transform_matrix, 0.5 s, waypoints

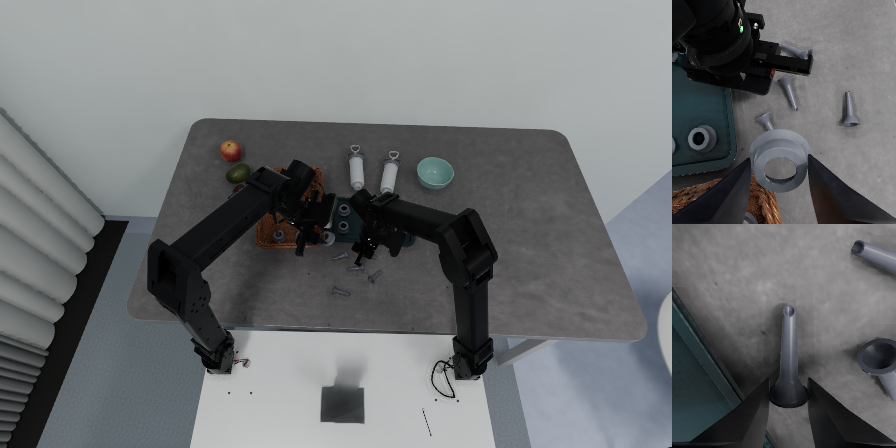R 321 -53 22, 7 15 -99, -91 42 0, 21. L 272 55 181, 3 -50 -87, -97 19 -15, 31. Camera -185 22 953, 54 0 -84, 2 -100 1
right matrix: -0.412 -0.909 0.070 0.321 -0.896 0.418 0.148 -0.053 -0.163 -0.002 -0.987 0.022; gripper: 0.021
left matrix: -0.240 -0.970 0.030 0.272 -0.844 0.193 -0.500 0.055 0.479 -0.145 -0.865 0.181; gripper: 0.031

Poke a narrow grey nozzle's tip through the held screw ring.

right matrix: 0.352 -0.923 0.157 0.309 -0.890 -0.279 0.360 -0.039 -0.288 -0.266 -0.920 0.056; gripper: 0.000
left matrix: -0.240 -0.970 0.031 0.272 -0.844 0.193 -0.500 0.055 0.479 -0.146 -0.865 0.181; gripper: 0.000
